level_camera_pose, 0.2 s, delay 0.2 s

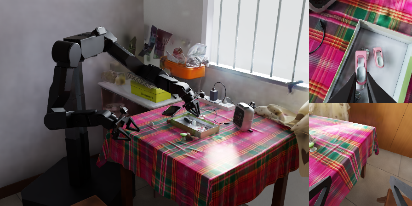R -103 693 1457, 86 39 -33, -37 3 -93, 99. L 247 714 1761, 50 82 -28, -50 1 -87, 16. Camera 792, 0 34 94, 100 0 0
R474673614586539467463503407099 L562678690550582472450501413016

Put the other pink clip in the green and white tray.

L564685694551582475454501411000
